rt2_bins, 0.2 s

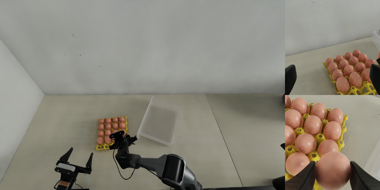R 306 58 114, 76 9 -65, 27 -94 19, 43. L 182 254 215, 97 -21 -12, -22 -97 -13, 98. Camera -49 -26 968, 63 -4 -78, -3 -100 3

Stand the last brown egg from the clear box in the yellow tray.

0 127 131 126 131 124 126 156 128 128 128 128 128 128 0
